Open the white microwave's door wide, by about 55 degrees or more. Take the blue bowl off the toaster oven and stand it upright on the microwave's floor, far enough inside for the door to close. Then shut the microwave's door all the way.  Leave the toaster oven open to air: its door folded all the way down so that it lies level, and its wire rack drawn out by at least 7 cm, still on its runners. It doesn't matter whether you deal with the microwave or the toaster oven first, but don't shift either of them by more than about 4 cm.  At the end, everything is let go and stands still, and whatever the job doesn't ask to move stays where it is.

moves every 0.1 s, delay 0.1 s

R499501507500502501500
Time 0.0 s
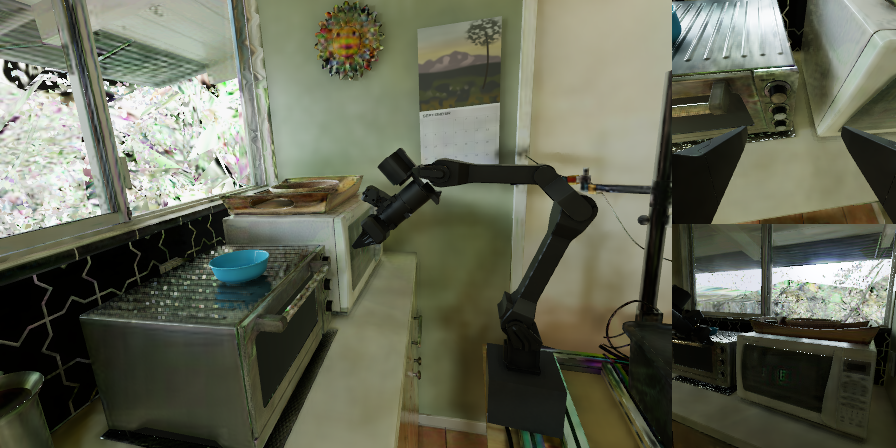C513 R508556451429564528537501593087

R499503528501508503500
R501508555502515505500
R508513579504521506500
R520515594505525507500
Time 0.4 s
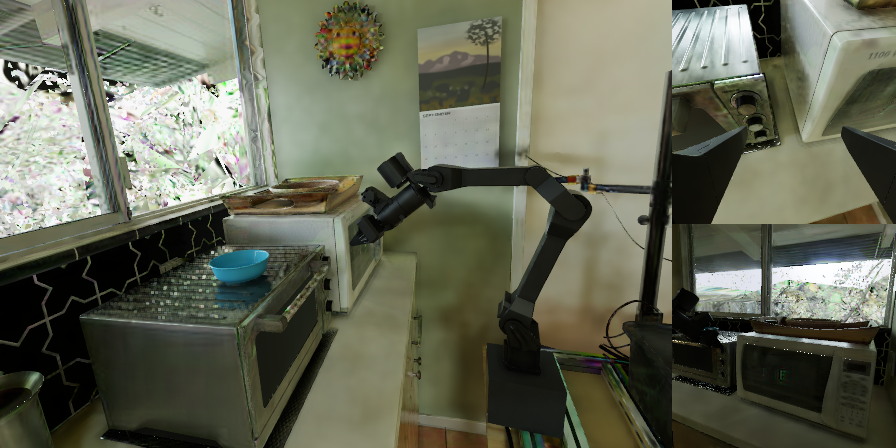C513 R510560475433558546557501582087

R534517598506527507500
R546516592506526506500
R552515579506524505500
R548512560505519504500
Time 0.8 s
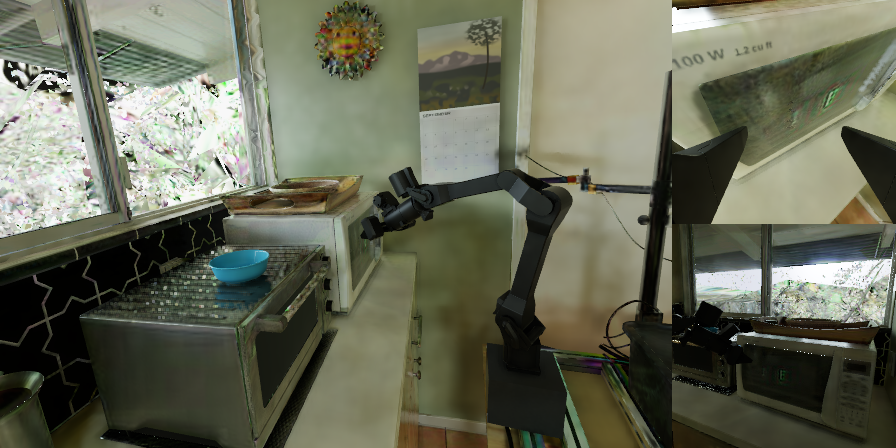C513 R526566507448550569580501560087

R532507535504511503500
R513502513502504501500
R502500502
hold
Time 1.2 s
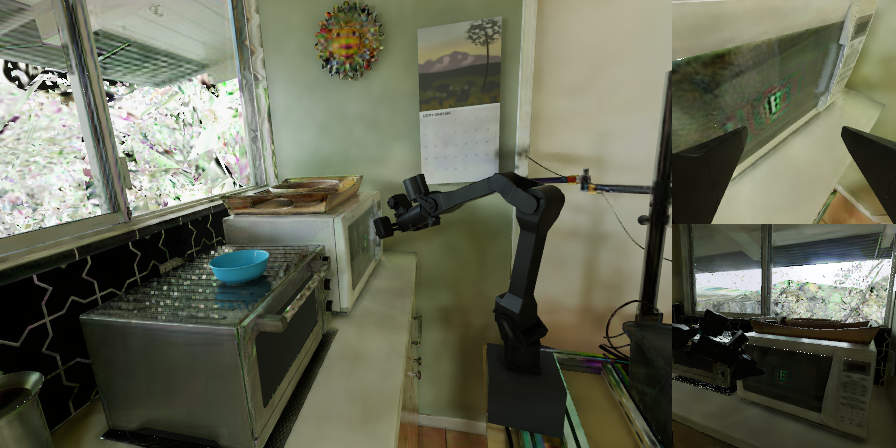C513 R534568516454546576585501552087

hold
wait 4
R499500504500501501500
R500500517503502502500
R501500533505504503500
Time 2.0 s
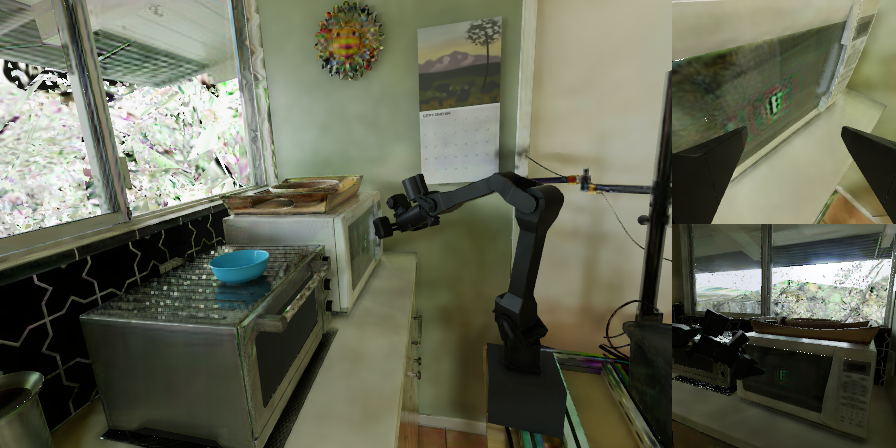C513 R534568520454544578586501550087

R502502547508506504500
R505504556510507505500
R510509560511507505500
R515511561512507505500
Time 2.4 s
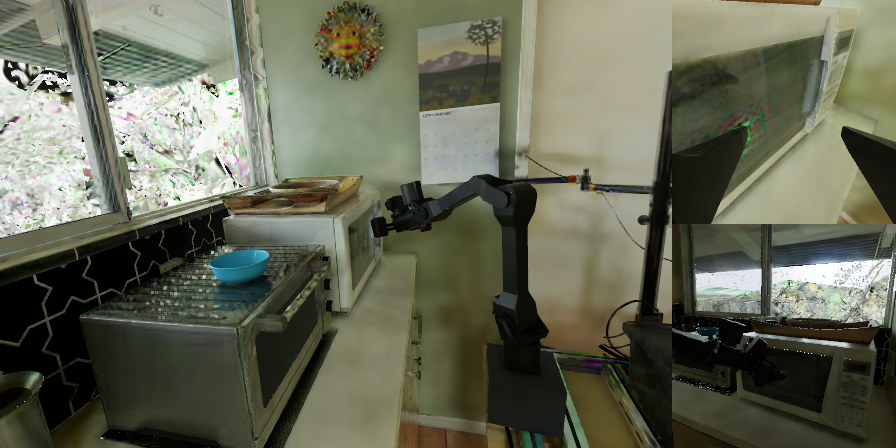C513 R536570540459532586590501543087

R518514557512508505500
R520516550511507504500
R521515541509506503500
R517512529507505503500
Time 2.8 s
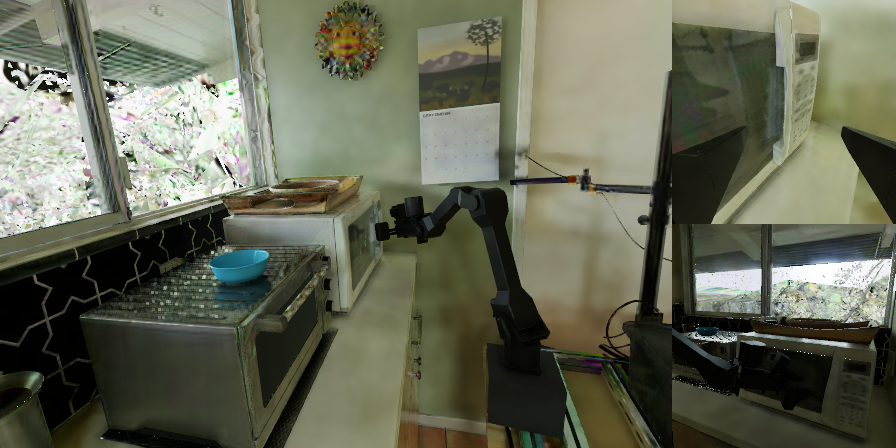C513 R545578562468516593594500533086

R511508517505503502500
R503503506
hold
hold
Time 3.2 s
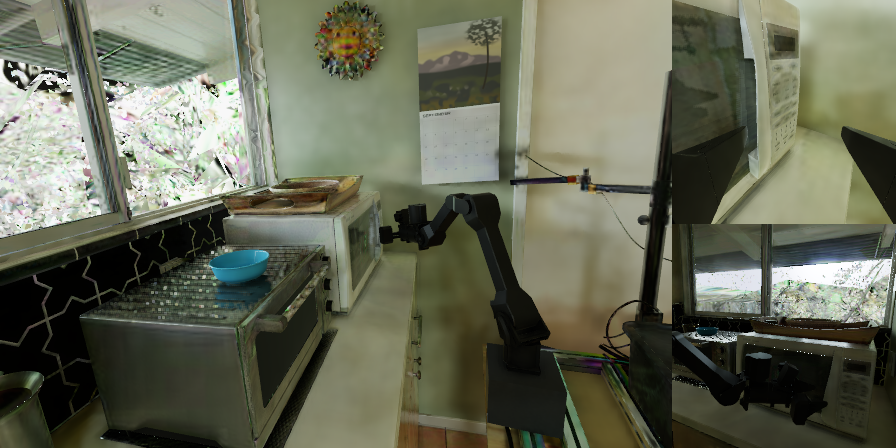C513 R547579564469512594595500531086

hold
hold
hold
hold
R501498501
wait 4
R495500504
R493499508
R494498507
R495499507
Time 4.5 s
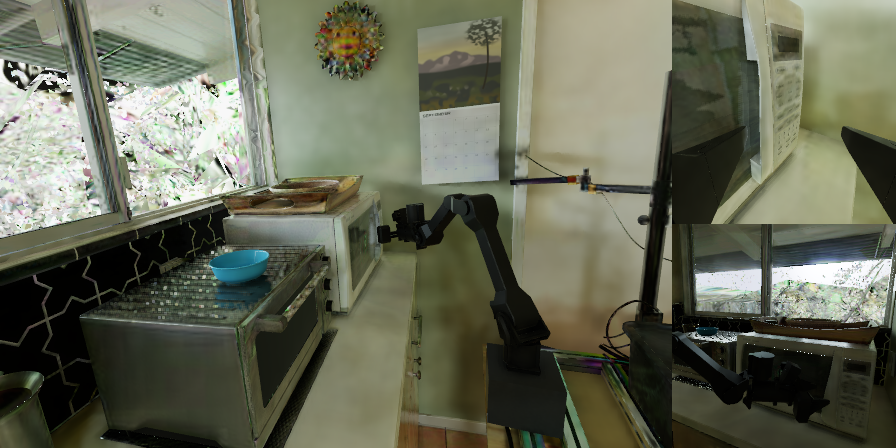C513 R544579566468512594595500532086

R495499508
R494499508
R496500504
R498499505
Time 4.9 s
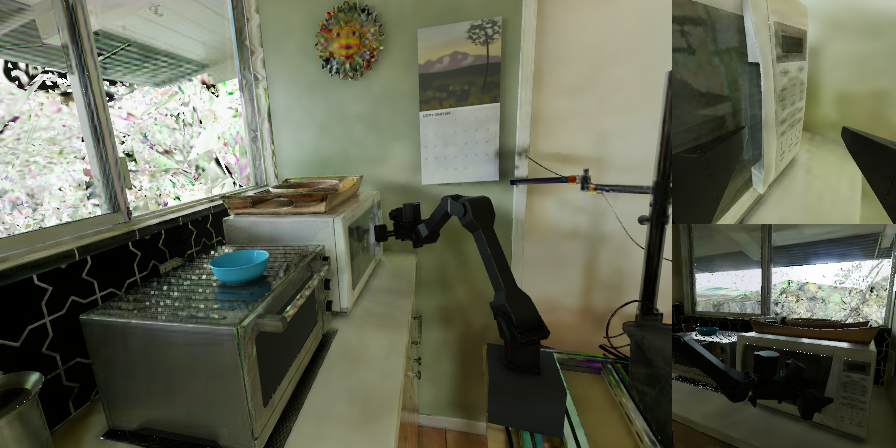C513 R543579569469512594595500532086

R499500506
R498499507
R498500506
R499500504
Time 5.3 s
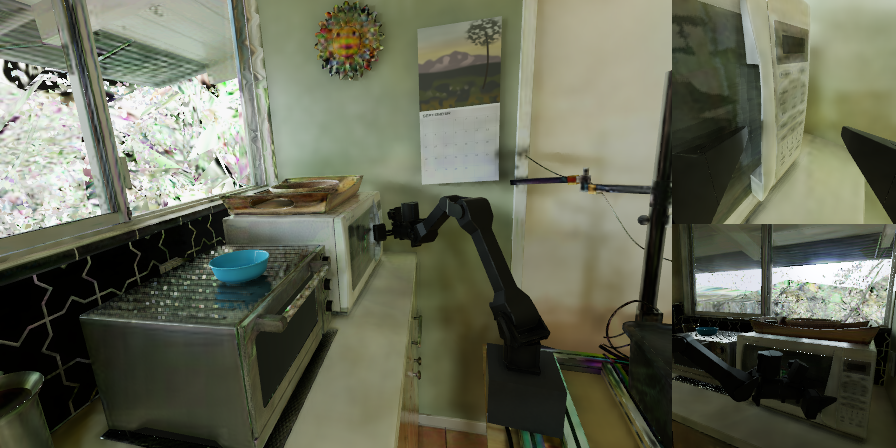C513 R542579572469512594595500532086

R500501503
R501500504
R501501505
R500500505
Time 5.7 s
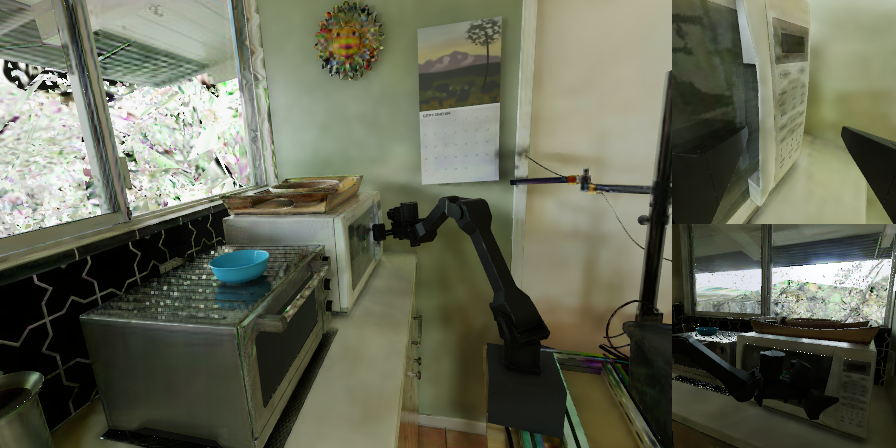C513 R542579573469512594595500531086

R500500505
R502501505
R501500504
R501500503
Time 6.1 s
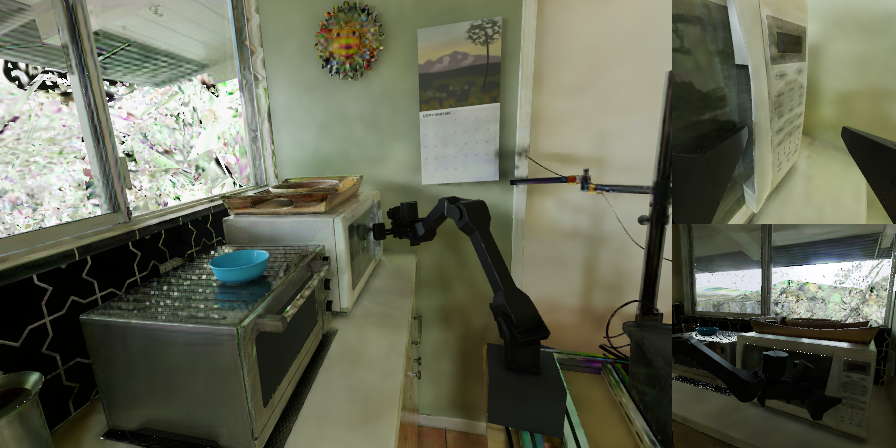C513 R543579575469512594595500531086

R501500504
R501501504
R501500504
R501501505
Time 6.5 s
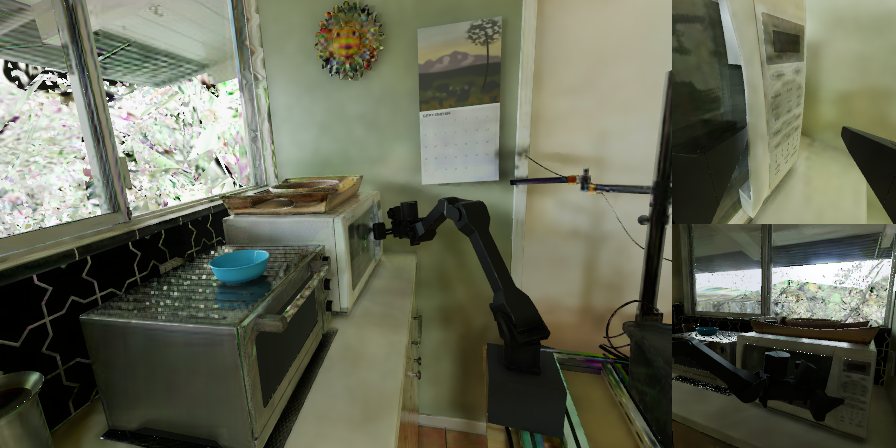C513 R543579577469512594595500531086

R500501503
R501500502
R501501500
hold
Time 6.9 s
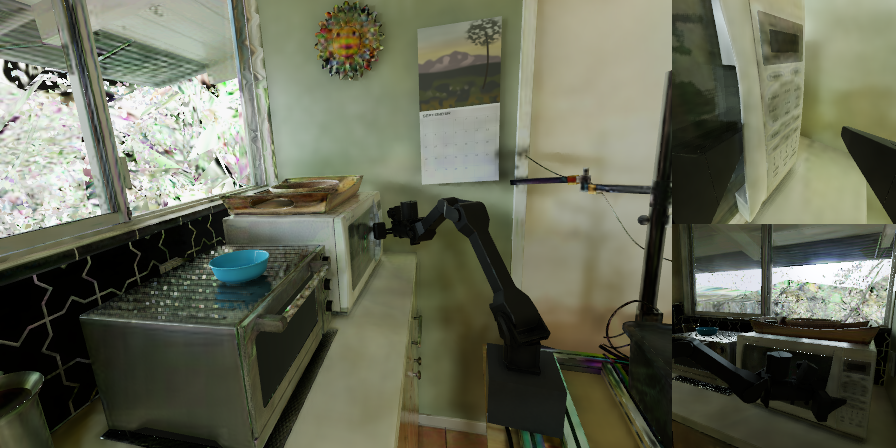C513 R543579577469512594595500531086

hold
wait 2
R502499500
R502498500501501500500
R505498500502503500500
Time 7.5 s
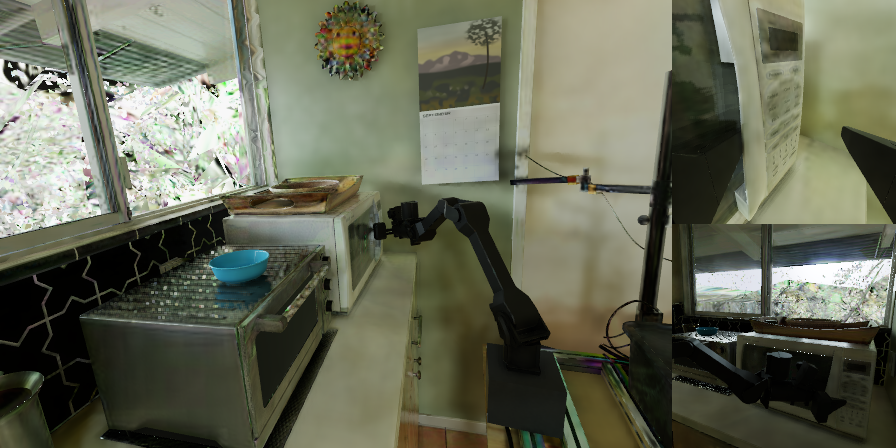C513 R543579577469512594595500531086

R506499499501504501500
R509499498501506501500
R510500497501507500500
R512500496501509500500
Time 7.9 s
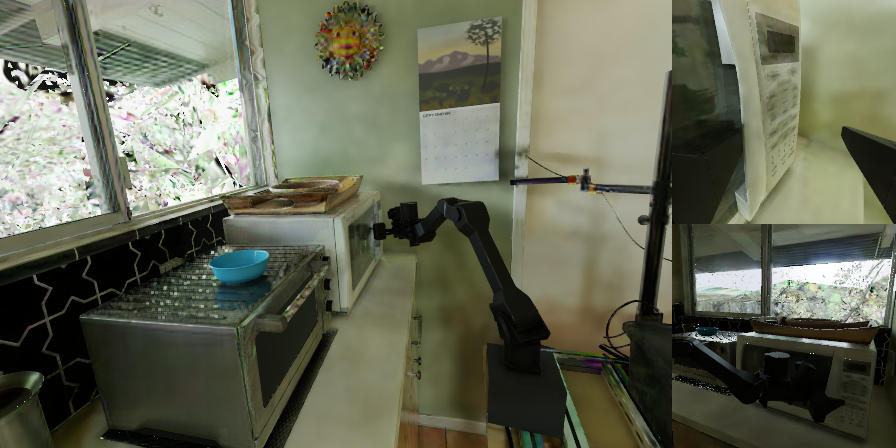C513 R544579576474510596596500526087

R513499495502510501500
R514500494501509501500
R514501492499506500500
R516499493498505500500
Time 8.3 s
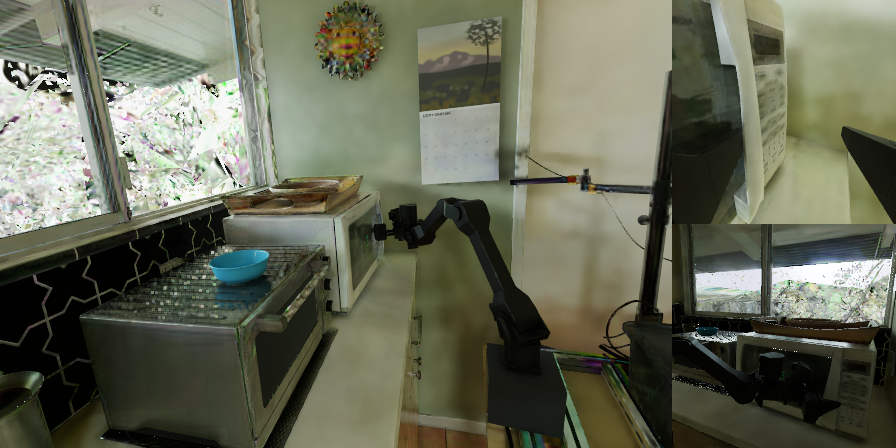C513 R548579574484509598599500516087

R516499493498505500500
R515500493498505500500
R511500491498504499500
R507501494498503499500
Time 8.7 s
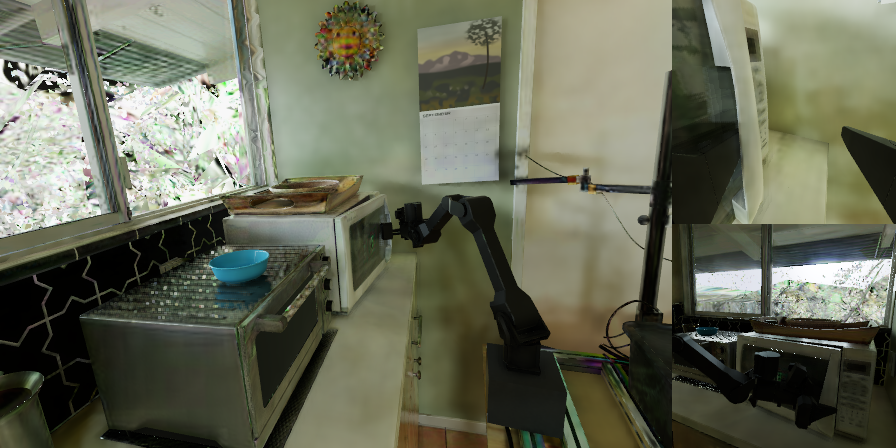C513 R555578571491512599600500509087

R508500494498501500500
R511501493497499500500
R512500493497499500500
R512500493497499500500
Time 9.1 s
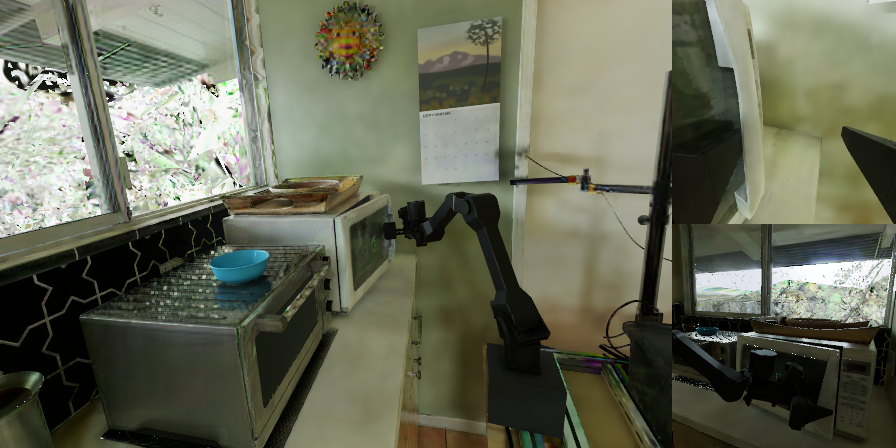C513 R559578568491516598600500509087

R512500492496499500500
R512499491496499500500
R510501493497499500500
R509501493497499499500
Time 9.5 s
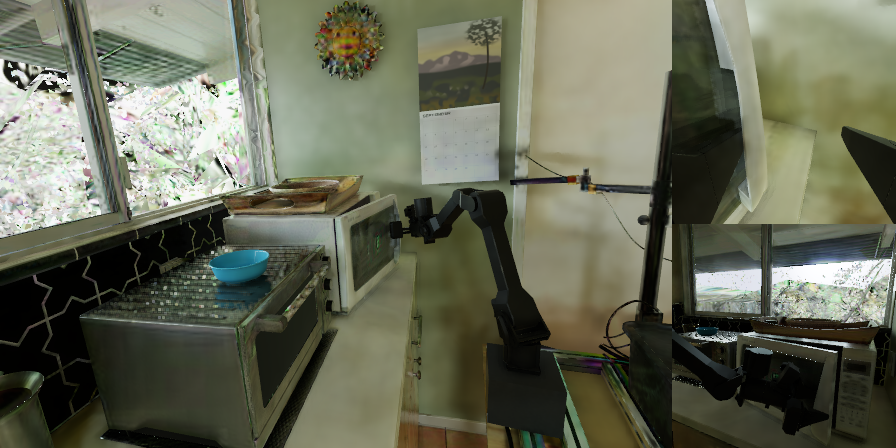C513 R563578565490521597599500510087

R511500492497500499500
R513501491496500499500
R513501491496500500500
R511500492497500500500
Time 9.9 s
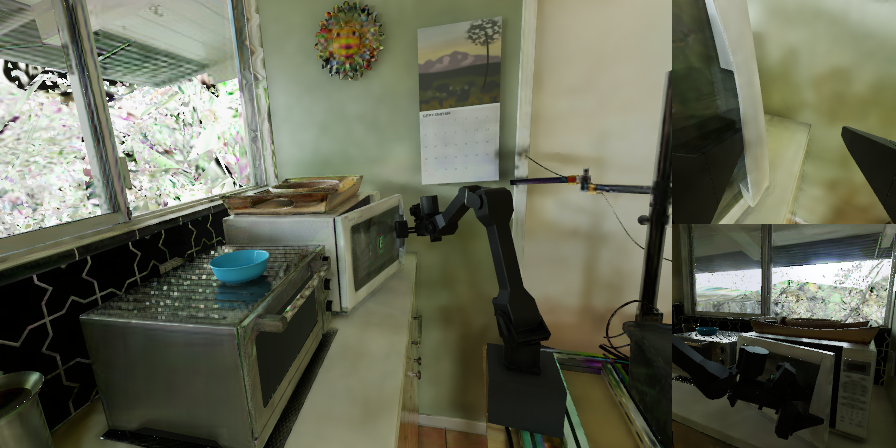C513 R567578562490525596599500511087

R512500491497500500500
R511500490496500499500
R512500490496500499500
R512501490496500499500
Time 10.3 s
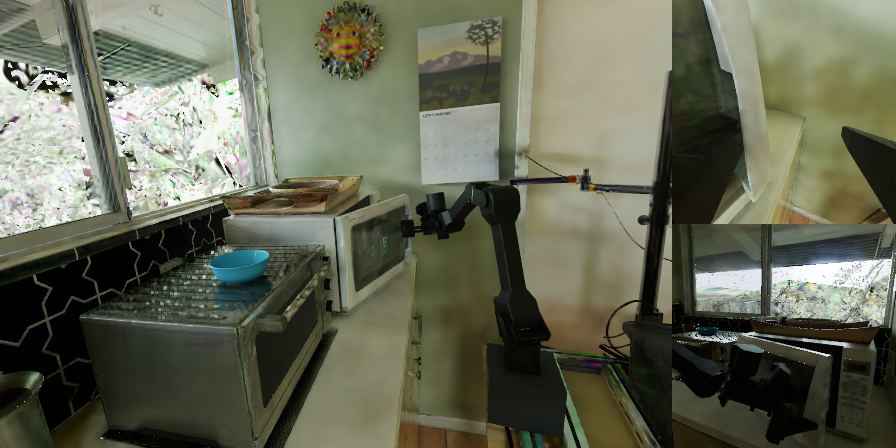C513 R572578558490530595599500511087

R511501490497500500500
R511500490498501500500
R510501489498502500500
R510501489497503500500
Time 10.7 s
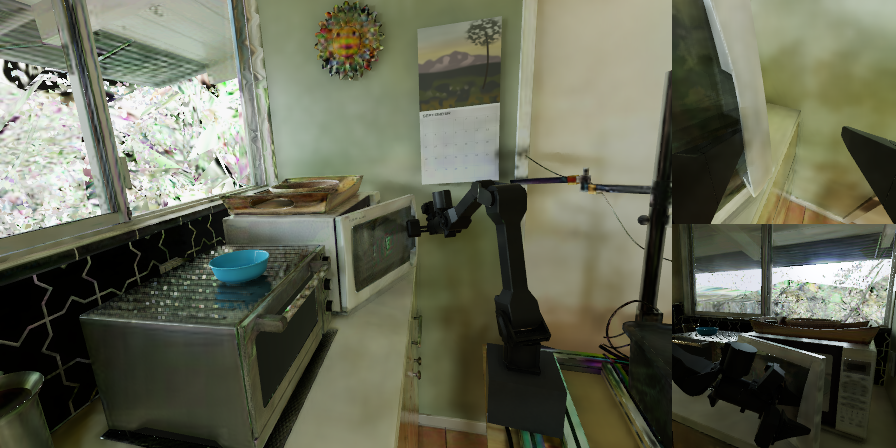C513 R576578554490533594600501510087

R511500489497503500500
R511500489498503500500
R507499493
R506500492499502500500
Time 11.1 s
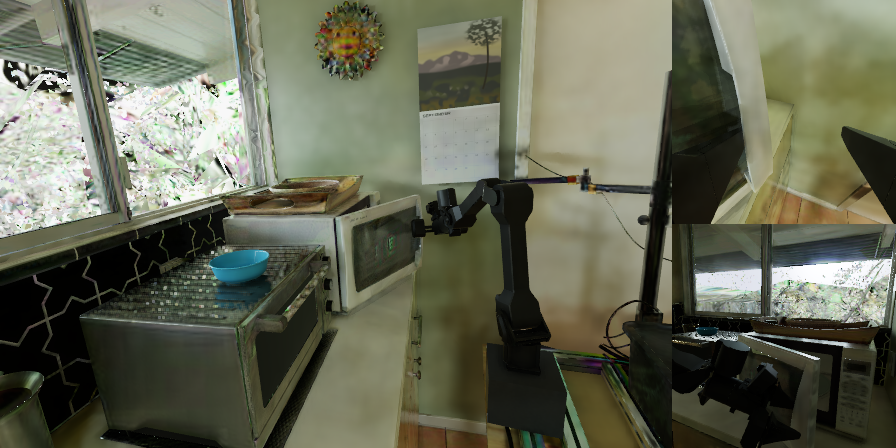C513 R580578550494536593600500506087

R508500490499502500500
R510501488498503500500
R510500488498503500500
R510500488498503500500
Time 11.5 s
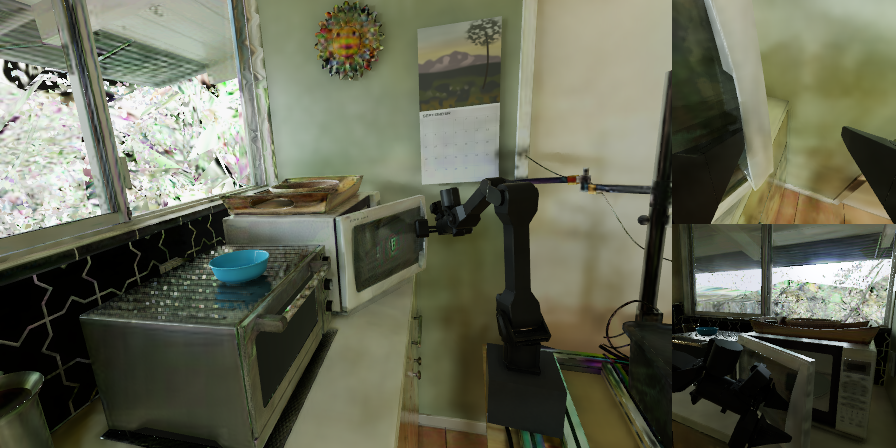C513 R583578545497538592600501503087

R506501492
R507500493499502500500
R508500490498503500500
R509501487498504500500
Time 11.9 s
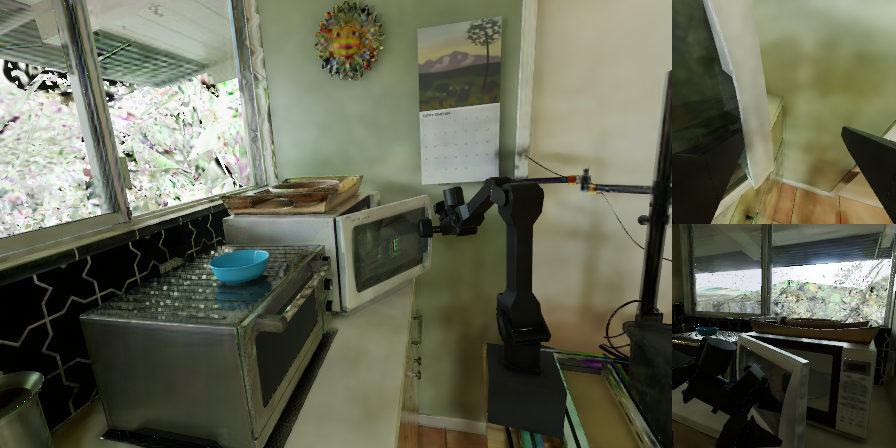C513 R586578542499540592600501500087

R509500487498503500500
R509501487498503500500
R506500492
R505501492499502500500
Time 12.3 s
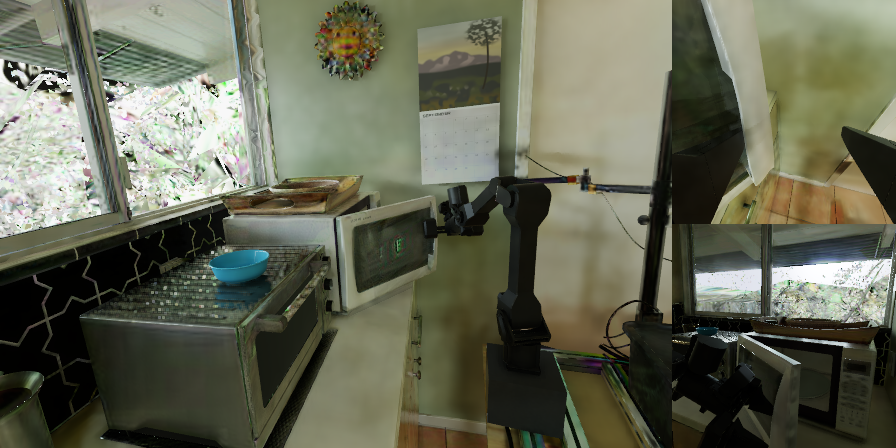C513 R589578538503542591600501496087

R507500489499503500500
R508501486498503500500
R509500486498503500500
R508501487498503500500
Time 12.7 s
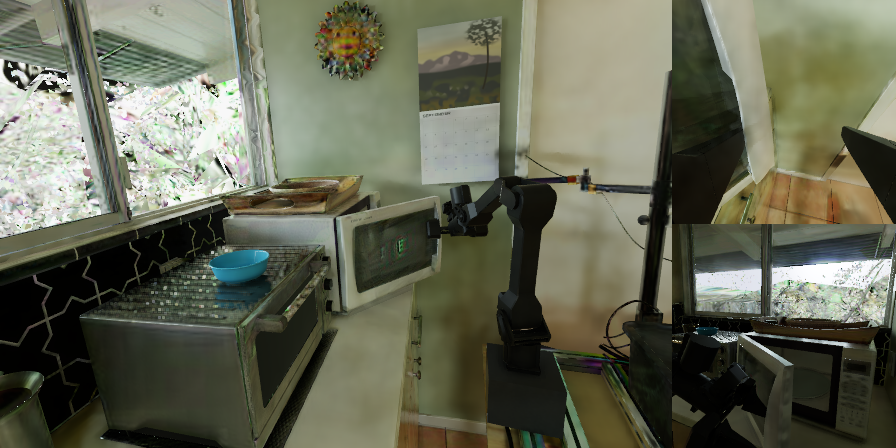C513 R592578533507544589600500492087

R505501492
R505500491499502500500
R506501488498503500500
R507500486498503500500
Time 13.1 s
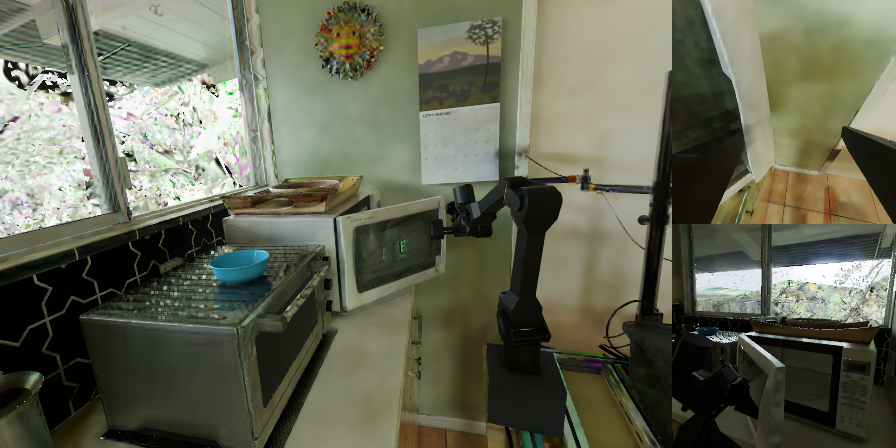C513 R594577529509546589599500490087

R507501486498503500500
R507501486498503500500
R504499491
R504501491499502501500
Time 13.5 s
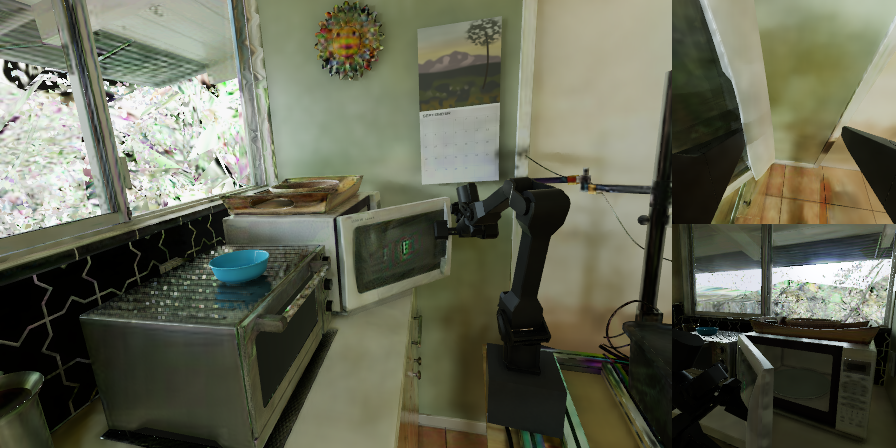C513 R596577524512548587599500486087

R505501488499503501500
R506501486499503500500
R507500486499503500500
R506501486499503500500
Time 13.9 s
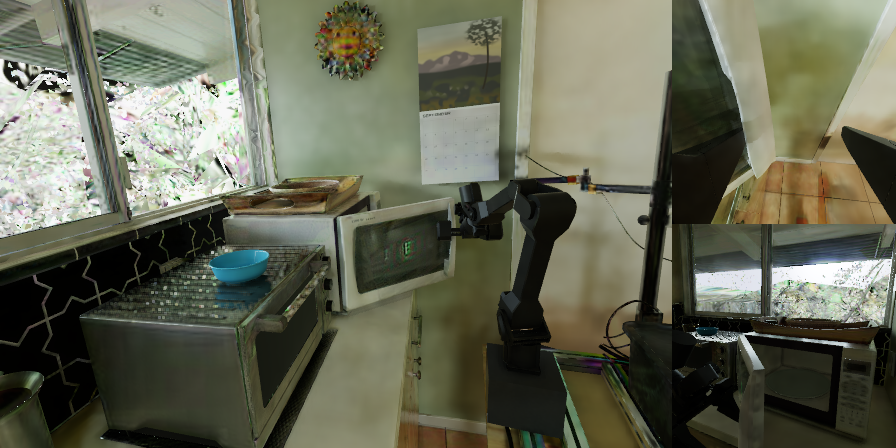C513 R598577519515549586598501482087

R505500491
R503501491499502500500
R504500488499503500500
R505500485499503500500
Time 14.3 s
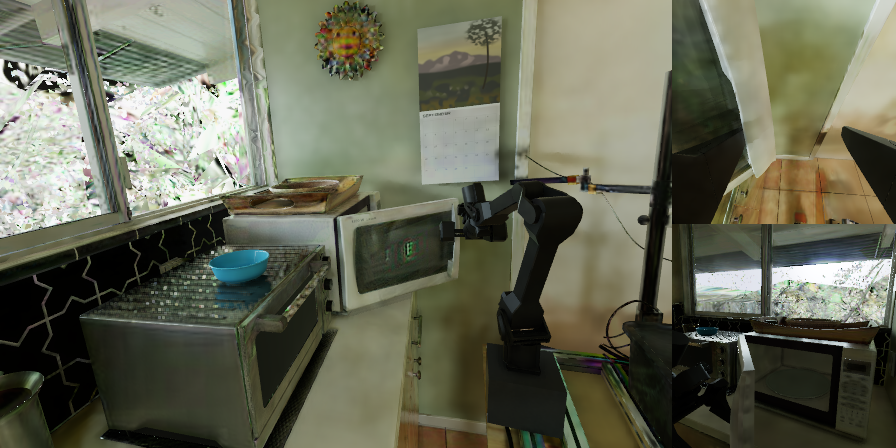C513 R600577514518550585598500479087

R505501485499503501500
R505500486499503501500
R504501491
R503500490499502500500
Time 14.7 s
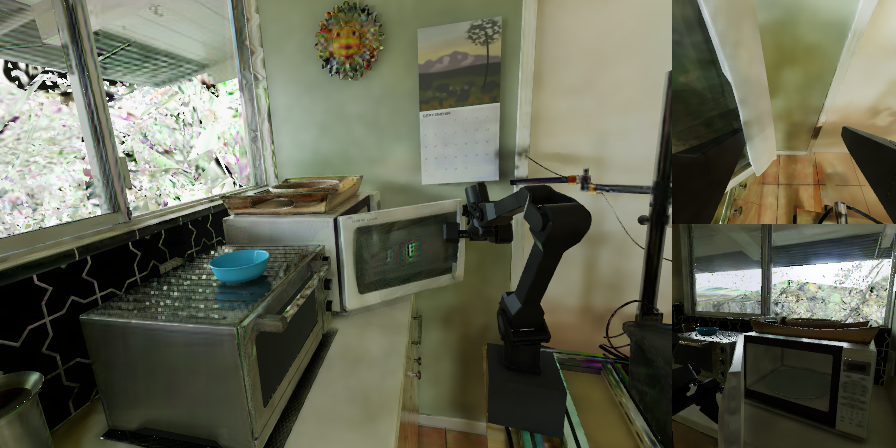C513 R601577510520551583597501476087

R504500487499502500500
R504501485498503500500
R504501485499503500500
R504500485499503501500
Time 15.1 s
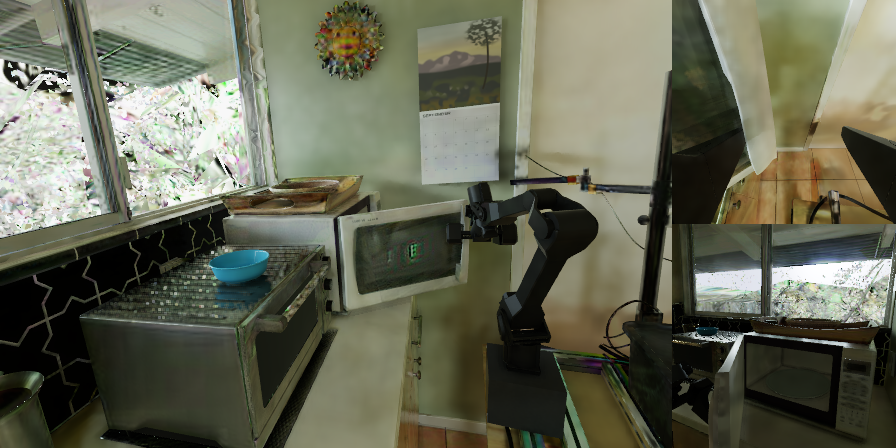C513 R603577504523553582596501472087

R503501491
R503501491499502500500
R502501488499502500500
R503500485499503500500
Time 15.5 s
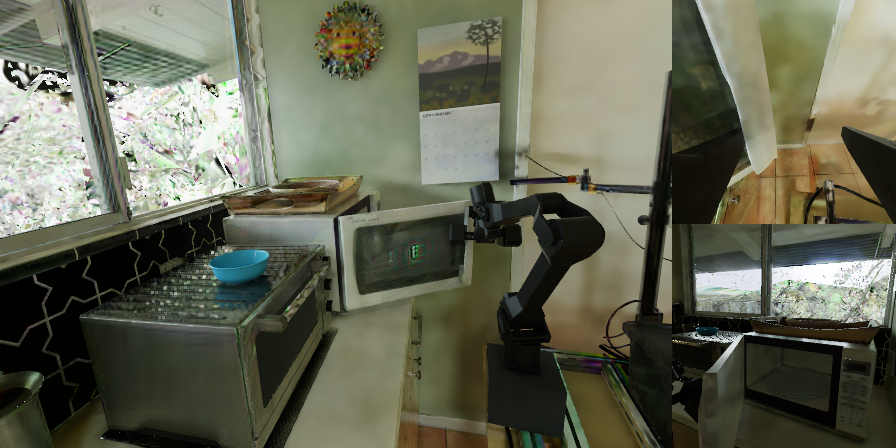C513 R604578500525554581595501470087

R503500485
R503501485499502500500
R503501485499503501500
R502501484498503501500
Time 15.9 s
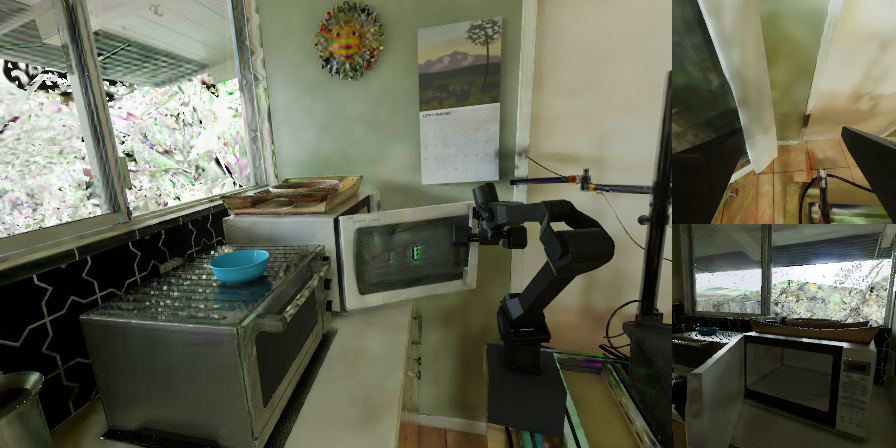C513 R604578494527555579595501467087

R502500485
R502501485499502500500
R502501485499503500500
R501500491
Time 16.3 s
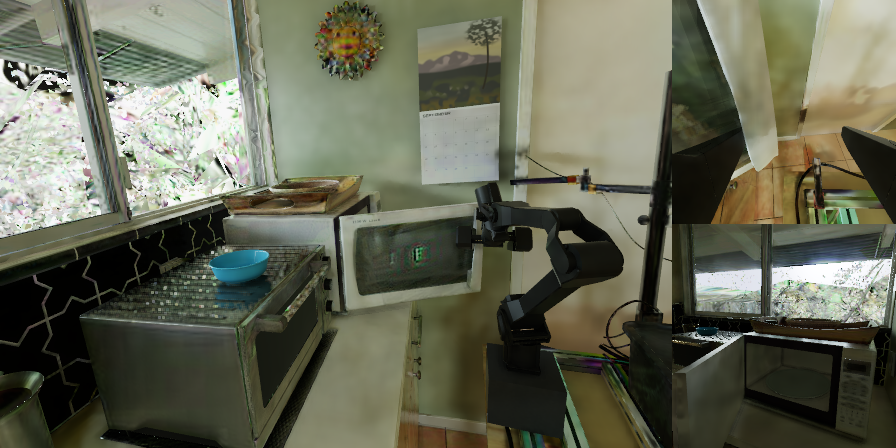C513 R605578488529556577593501464087

R501501492
R501501491499501501500
R501501492
R501500495
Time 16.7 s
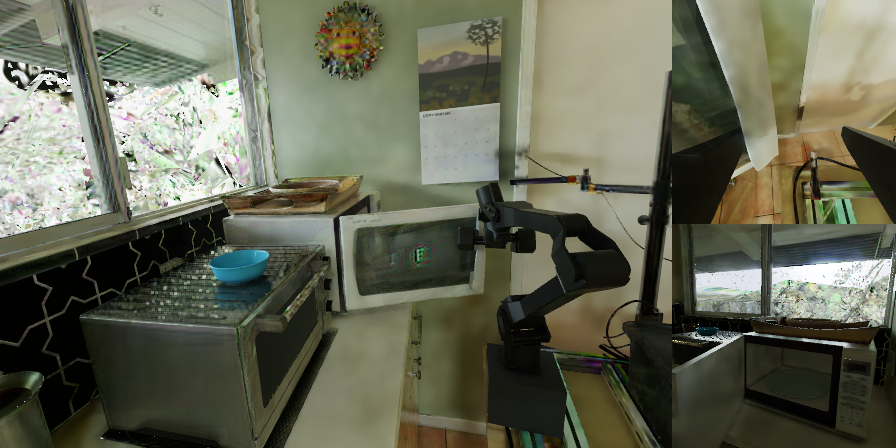C513 R605578485530557576593501463087

R497500497
R493500498500498500500
R491500498500497500500
R493500498500497500500
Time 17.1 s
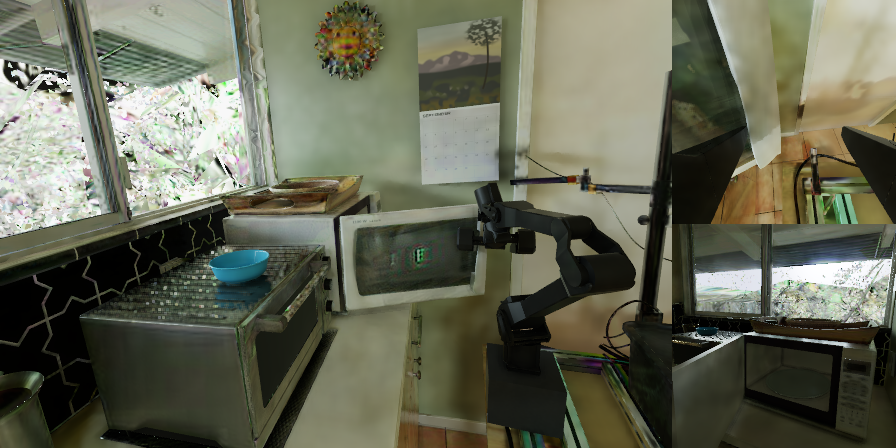C513 R603578484528557577594502465087

R492497495500497500500
R493493491500497500500
R495494494
R497493494501498500500
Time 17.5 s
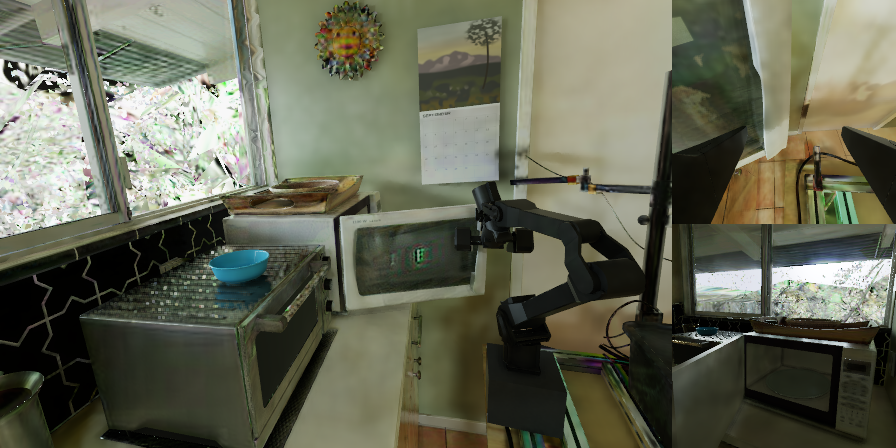C513 R601576481525557578595501469087

R496493492
R497493493
R499497496
R500498499
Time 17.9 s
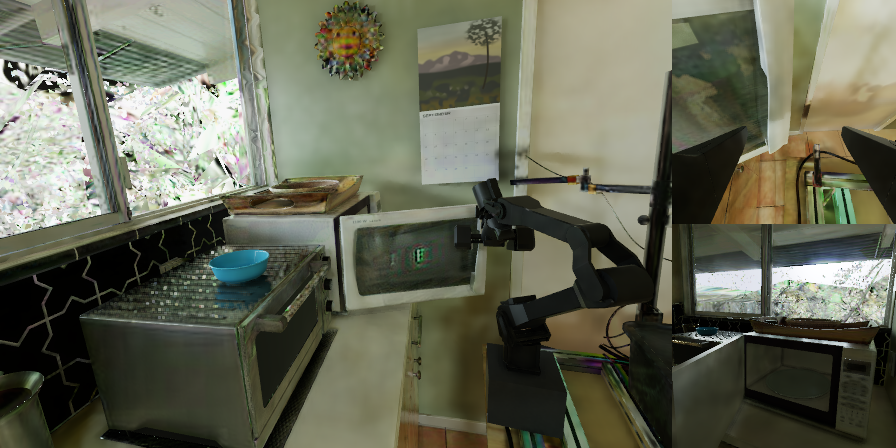C513 R600574479524557578595501470087

hold
hold
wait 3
R492497500499496502500
R471492500496489508500
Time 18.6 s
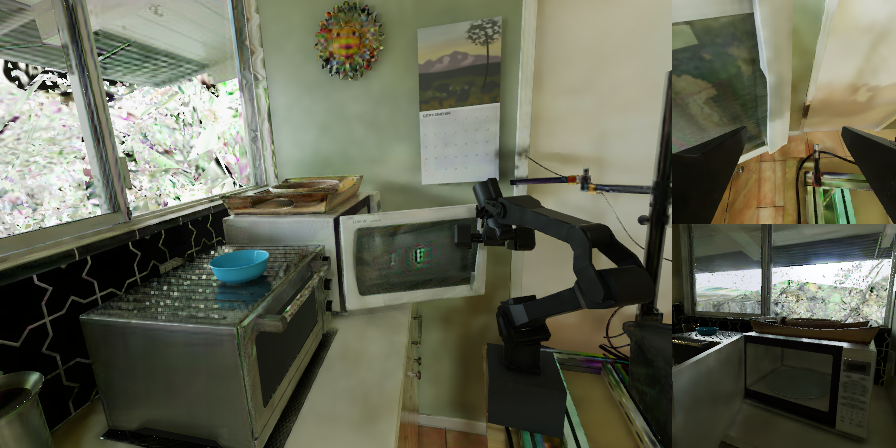C513 R597573479520558579596503473087

R446486496491481515500
R429483486487476520500
R429481476484476519500
R441483472484479515500
